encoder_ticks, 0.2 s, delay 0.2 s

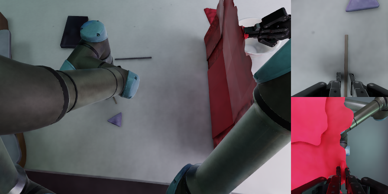R joints 50 -65 76 -26 -46 -80, 515 -243 345, -8 98 -17, -3 17 98, 9. L joints 71 -72 122 -142 -90 -50, 501 194 13, 1 -1 -100, -52 86 -1, 17. Camera 0 -6 867, 48 5 -88, 9 -100 0
2615,1306,2915,1754,1527,1141,9,2851,1232,3437,437,1019,1483,17

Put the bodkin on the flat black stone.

2615,1306,2915,1754,1527,1141,0,2852,1232,3440,434,1019,1483,0
